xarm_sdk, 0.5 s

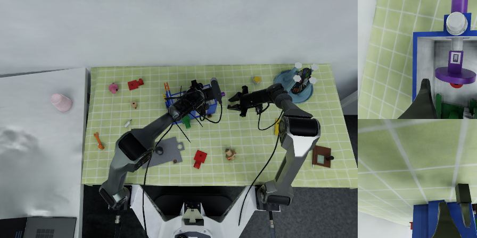R 401 -190 36, 12 68 -73, -99 15 -2, 31. L 398 -47 128, 42 -16 -89, -89 -27 -36, 61. Camera -4 -1 999, 33 5 -94, 0 -100 -6
right.set_servo_cartesian([400.7, -190.1, 36.1, -178.4, 43.4, -97.4])
right.set_gripper_position(264)
left.set_servo_cartesian([397.5, -47.2, 128.0, -157.8, -14.9, -79.1])
left.set_gripper_position(513)

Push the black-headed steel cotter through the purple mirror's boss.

right.set_servo_cartesian([398.2, -182.0, 28.7, -178.9, 43.9, -97.7])
right.set_gripper_position(267)
left.set_gripper_position(510)
